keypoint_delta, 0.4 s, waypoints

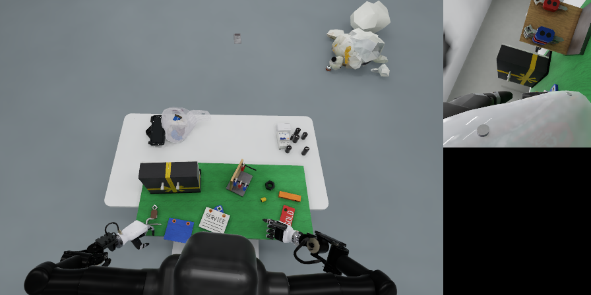R 201 1125 229, -75 -8 66, 12 96 26, 12, tips -55 118 183, -63 158 202, -63 120 151, -83 124 141, -103 129 132. L -321 1200 154, 61 72 -33, 40 7 91, 35, tips 36 110 188, 38 181 198, 43 126 146, 64 131 139, 85 135 132. Camera 1286, 1 88 47, 100 -1 0

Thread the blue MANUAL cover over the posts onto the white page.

R500500500500504501499496499t500501500i500500500 L472537448531465541577444546t500501500i500499500m500500500
